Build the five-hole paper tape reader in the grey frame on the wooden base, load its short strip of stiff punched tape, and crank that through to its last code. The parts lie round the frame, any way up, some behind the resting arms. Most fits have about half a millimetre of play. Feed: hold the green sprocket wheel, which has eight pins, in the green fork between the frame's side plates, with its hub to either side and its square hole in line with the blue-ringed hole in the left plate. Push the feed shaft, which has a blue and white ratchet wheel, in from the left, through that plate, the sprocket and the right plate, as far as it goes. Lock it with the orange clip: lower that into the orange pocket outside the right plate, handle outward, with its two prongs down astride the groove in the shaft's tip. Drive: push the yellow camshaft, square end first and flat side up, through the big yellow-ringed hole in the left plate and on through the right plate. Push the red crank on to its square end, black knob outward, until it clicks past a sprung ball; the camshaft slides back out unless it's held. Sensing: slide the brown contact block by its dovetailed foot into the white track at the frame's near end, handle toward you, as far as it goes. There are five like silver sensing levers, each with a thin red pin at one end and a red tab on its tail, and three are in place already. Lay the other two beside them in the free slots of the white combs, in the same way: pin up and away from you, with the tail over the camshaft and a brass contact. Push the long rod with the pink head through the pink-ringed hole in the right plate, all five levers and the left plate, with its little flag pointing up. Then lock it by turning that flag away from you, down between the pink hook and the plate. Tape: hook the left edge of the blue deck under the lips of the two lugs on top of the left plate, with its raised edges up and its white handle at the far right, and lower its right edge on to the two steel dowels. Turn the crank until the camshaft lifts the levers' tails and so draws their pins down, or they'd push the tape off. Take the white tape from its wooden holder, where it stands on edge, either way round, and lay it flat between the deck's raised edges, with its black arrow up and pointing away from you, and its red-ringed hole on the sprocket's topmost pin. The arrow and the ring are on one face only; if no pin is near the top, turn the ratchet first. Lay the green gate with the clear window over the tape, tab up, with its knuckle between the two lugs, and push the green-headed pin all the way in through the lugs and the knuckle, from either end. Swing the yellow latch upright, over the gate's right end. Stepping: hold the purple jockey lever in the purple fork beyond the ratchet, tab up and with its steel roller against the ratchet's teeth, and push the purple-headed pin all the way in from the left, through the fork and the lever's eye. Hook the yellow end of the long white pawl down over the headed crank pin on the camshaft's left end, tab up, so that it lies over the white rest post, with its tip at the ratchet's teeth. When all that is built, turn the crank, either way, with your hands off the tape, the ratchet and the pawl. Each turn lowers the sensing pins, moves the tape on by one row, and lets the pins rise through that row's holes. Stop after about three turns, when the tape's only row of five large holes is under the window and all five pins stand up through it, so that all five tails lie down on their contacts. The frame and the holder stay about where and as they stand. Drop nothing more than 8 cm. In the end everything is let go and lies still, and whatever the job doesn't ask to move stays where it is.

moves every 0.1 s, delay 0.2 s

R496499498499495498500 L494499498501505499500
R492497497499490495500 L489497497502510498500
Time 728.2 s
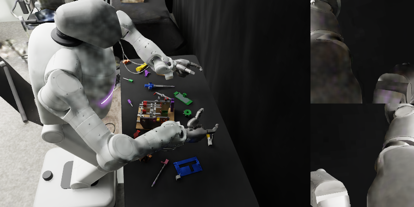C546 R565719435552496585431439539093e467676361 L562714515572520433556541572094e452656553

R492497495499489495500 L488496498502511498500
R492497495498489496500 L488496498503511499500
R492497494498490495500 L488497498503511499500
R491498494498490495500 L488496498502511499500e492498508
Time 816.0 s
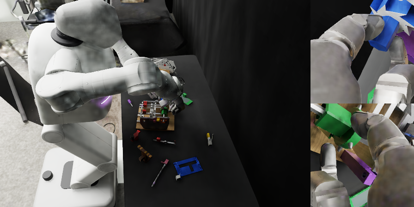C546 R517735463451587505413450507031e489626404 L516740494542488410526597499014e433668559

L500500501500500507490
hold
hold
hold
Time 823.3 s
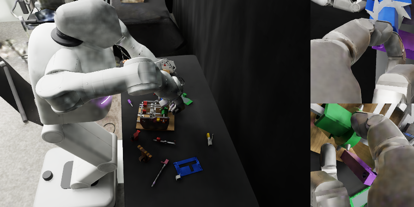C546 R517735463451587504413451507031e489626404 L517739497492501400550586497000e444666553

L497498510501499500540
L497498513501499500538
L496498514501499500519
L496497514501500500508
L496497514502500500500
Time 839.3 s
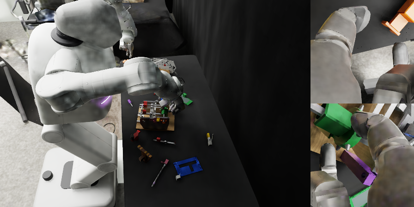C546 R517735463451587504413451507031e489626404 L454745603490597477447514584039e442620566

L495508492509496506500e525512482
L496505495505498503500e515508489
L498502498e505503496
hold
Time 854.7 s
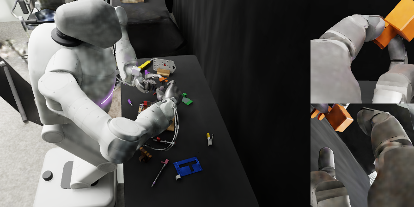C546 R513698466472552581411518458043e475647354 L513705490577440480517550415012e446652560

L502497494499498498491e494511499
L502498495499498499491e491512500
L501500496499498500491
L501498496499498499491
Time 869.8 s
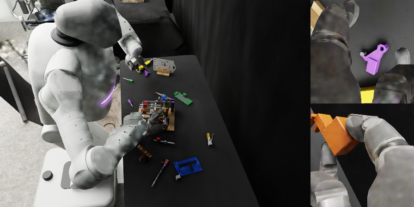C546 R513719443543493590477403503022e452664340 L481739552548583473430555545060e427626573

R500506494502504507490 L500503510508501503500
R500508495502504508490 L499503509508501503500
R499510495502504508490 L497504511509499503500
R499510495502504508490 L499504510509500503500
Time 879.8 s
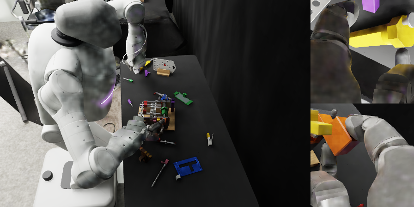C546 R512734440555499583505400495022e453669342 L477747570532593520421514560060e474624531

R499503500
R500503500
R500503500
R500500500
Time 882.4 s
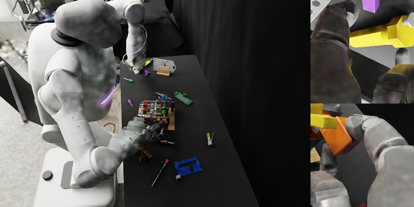C546 R513735440555499583505400495031e453669343 L477747570532593520421514560060e474624531

hold
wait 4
R500499498
R500499496
R500499494
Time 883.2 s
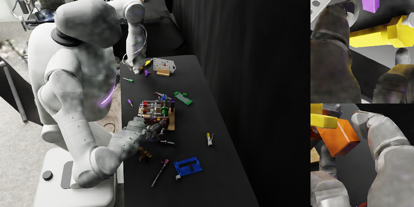C546 R512735440555499584505400495032e453669343 L477747570532593520421514560060e474624531

R499499493
R499499494
R500500495
R500500496
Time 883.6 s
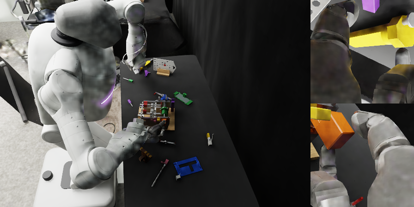C546 R512735437555499583505400495032e452668342 L477747570532593520421514560060e474624531

R500499496
R500499496
R500499496
R500500496
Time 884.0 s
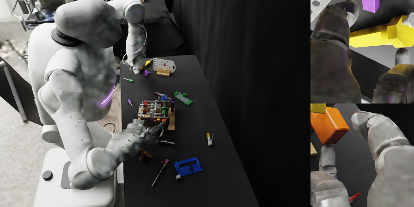C546 R512735435555499583505400495032e451667341 L477747570532593520421514560060e474624531

R500500496
R500499497
R500499497
R500500496
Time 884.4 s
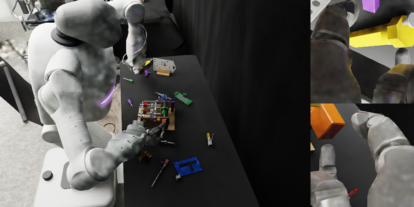C546 R512734434555499583505400495032e450666340 L477747570532593520421514560060e474624531

R499500496
R499499496
R500499497
R500499497
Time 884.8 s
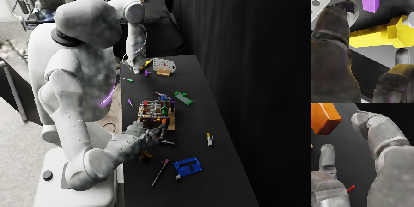C546 R512734433555499583505400495032e450666339 L477747570532593520421514560060e474624531

R500500498
hold
hold
hold
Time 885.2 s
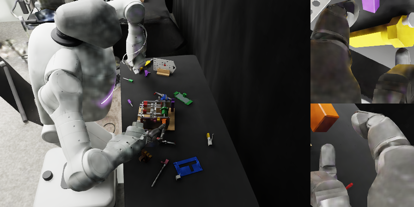C546 R512734432555499583505400495032e449665339 L477747570532593520421514560060e474625531

hold
L496503505
L493505509501500501500
L493505510e504509491
L494505510501501502500e505509488
L495505508
L495504507
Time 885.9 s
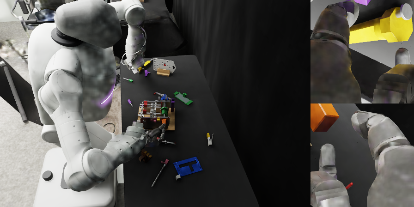C546 R512734432555499584505400495032e449665339 L474749575530593521421512560060e474628530

L495504507500500501500
L497503505e502505494
L499504503e503506492
L501506502
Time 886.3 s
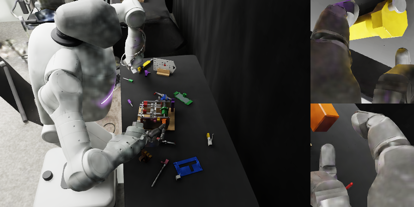C546 R512734432555499584505400495032e449665339 L472751578529593521421511560060e474630529

L499506503
L499505502
L500504502501500501500
L500504502
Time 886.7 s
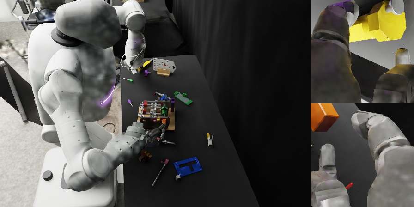C546 R512734432555499584505400495032e449665339 L472753579529593521421511560060e475633528

L499504501
L499504502
L500503502
L500503501e501505495
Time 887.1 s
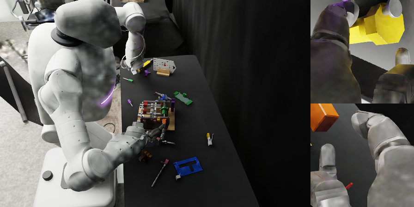C546 R512734432555499584505400495032e449665339 L472755579528593522421510560060e475635528

L501504500e501505495
L501504500
L500503501
L500503501
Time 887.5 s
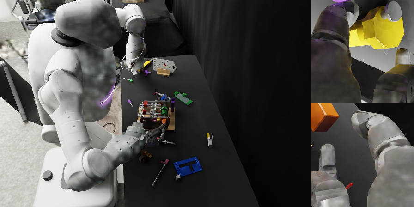C546 R512734432555499584505400495032e449665339 L472756580528593522421510560060e475637527

L500503500
L500503500
L500504501
L500503501
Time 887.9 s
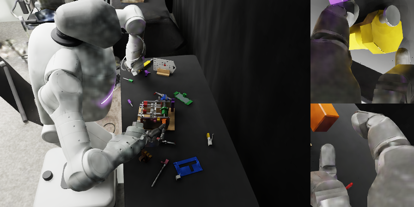C546 R512734432555499584505400495032e449665339 L472758580528593522421510560060e475638527

hold
hold
L500500500500500500460
L500500500500500500460
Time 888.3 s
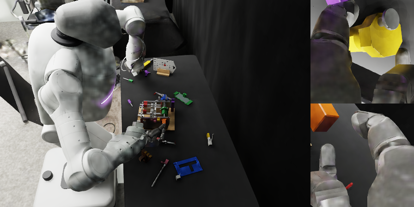C546 R512734432555499584505400495032e449665339 L472758580528593522421510560060e474639527

L500500500500500500466
L500500500500500500467
L500500500500500500467
hold
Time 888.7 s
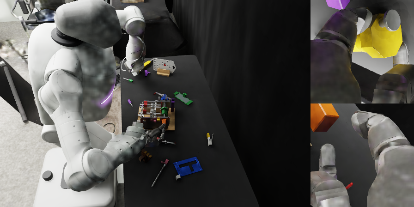C546 R512734432555499584505400495032e449665339 L472758580528593522421510560036e475637527

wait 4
L500482500
L500465500
L503459501
L503459500
L503477500
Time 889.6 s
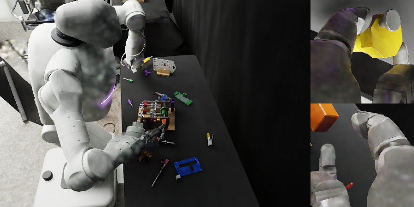C546 R512734432555499584505400495032e449665339 L471747580528594522420509560036e475629526

L503495500
hold
hold
R498478491502495503516 L501479498498505501490
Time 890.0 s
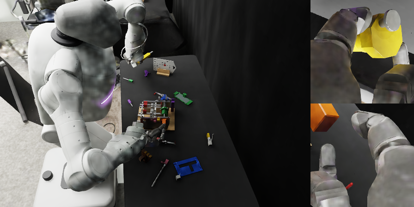C546 R512734432555499584505400495032e448663337 L472741580528593522420510560036e475619525

R497457483505490505516 L503457496495509501490
R496454486505487505508 L507462494493512500490
R492457494504485506500 L506473491492515501490
R491465502501485506500 L504479491491515501490
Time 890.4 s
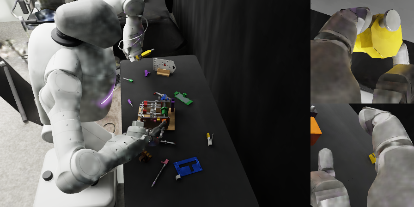C546 R510720428542497591513401491047e444656333 L473729578529595512429513569036e473609524

R490472509498484505500 L505482491491515500490e489476502
R492482512498488503500 L504488493494511500490e491483504
R495491511498493502500 L503492496496507499490
R495494511497493502500 L501493496496507499490
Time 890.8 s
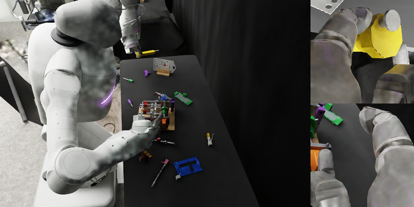C546 R506709430523500597522403494047e441651331 L474722575528596495443520580036e470600523

R495494511497493502500 L501494496496507500490
R495495510498494501500 L502495497497506500490
R496497511497495501500 L502495497497505499490
R496499512496495501500 L502496496497505499490
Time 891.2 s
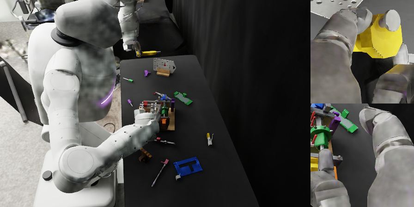C546 R503706435512504599525403501047e445651333 L475719573527595486452526584036e468596524

R495499513496495500500 L502496496497506499490
R496498513496496500500 L502495497497506499490
R496498513496495501500 L502495497497505499490
R496499511497496501500 L502497497498505500490
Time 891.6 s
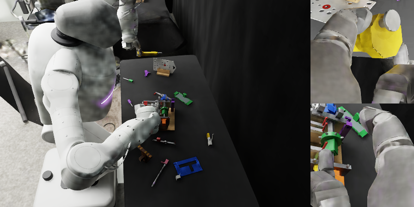C546 R501706440505511599526404509047e451650335 L476717571527594479460531586036e467594523

R498500511497497500500 L504497497499504499490
R496503513496497500500 L507497496499504497490e497496503
R496502513496497500500 L508498496499505497490
R496503513496497500500e518489511 L507498496499505498490
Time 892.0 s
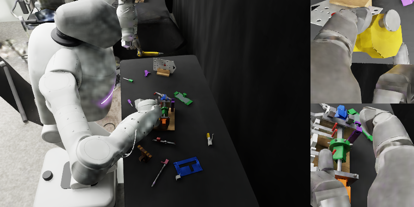C546 R500706445499517599527405516047e458646338 L478716569527593475467534588036e466593523

R496503513496497500500e519487513 L507497495499505498490
R497502513496497500500 L508497495499504497490
R497503513496497500500 L508497496499504497490
R496504513496498500500 L505498496499505498490
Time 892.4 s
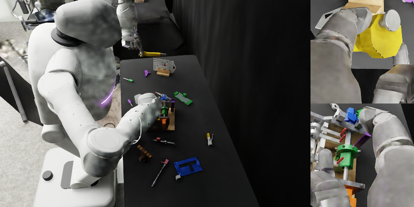C546 R498707451495523597526406523047e465643343 L481715567529591472474536590036e466592524

R496505512496499500500e517486516 L504499496498504499490
R497505512496499499500e518483518 L503499496498504500490
R499504513496498499500 L503499496498504500490
R497506513496498500500 L504499496498504499490
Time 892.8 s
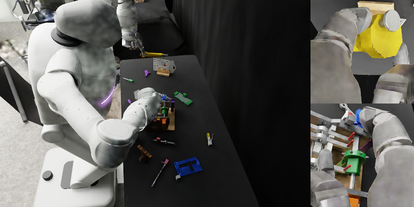C546 R496709456492529596525408530047e472640349 L482714565528590467481539590036e466592524

R496506512497499500500 L504499496498504499490
R496505512497499500500e514486520 L503499496498504500490
R497505511497498500500e514481521 L503499497499504500490e496497506
R498504511497498498500 L503499497499504499490e495496507
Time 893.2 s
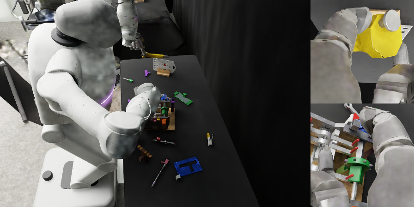C546 R495712462490534594525410535047e477638356 L484714563526589463486542590036e465592524

R496506511497499499500 L503499497498504499490
R496506512497499500500 L503499496498504499490
R496506512497499500500e510491521 L503499497499504499490
R496506512497499500500e510488523 L503499497499504500490
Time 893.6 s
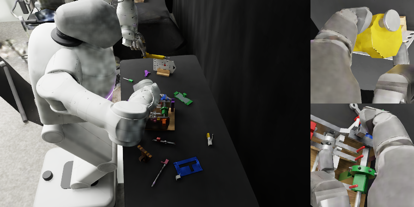C546 R494714466489538592523411540047e482634364 L485714562525588459492544590036e464591526

R497506512 L503499497499504500490
R496506512497499499500 L503499497498504499490e495497508
R496506510497499499500e507494519 L502500497498504499490e494497510
R498503506e504491513 L497502496496508501490
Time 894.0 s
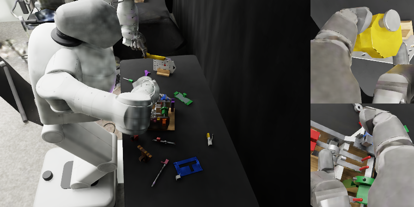C546 R492717472488542590522413544047e485632371 L486713560523587456498546589036e464592527

L493504495492513504490
L492507495494510502490
L493509494497507500490e493504518
Re501491506 L492510493497506500490e491502521
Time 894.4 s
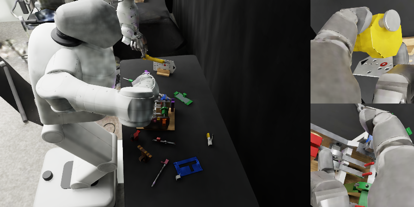C546 R492718473487543589521413545047e487630375 L484715558514583446510553584036e463593531

Re501489507 L494509494497505499490
L493509493498506499490
L496505496499503499490e492501514
L503498497499503497490e486495516
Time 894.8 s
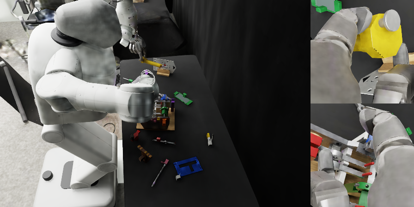C546 R492718473487543589521413545047e487628377 L481719555509581442518556581036e461594537

L509493496499504494490
L511492495499504494490
Re500493505 L510492494499505494490e485494514
Re500492505 L509493495499504494490e481494518
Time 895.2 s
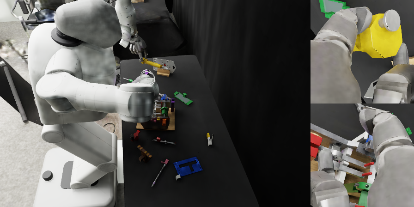C546 R492718473488543589521413545047e487628377 L483718553511580440525556579036e457594542

L508494496499508493490
L507494494499515492490
L503498493499515492490e486505518
L500501491498515492490e482507524
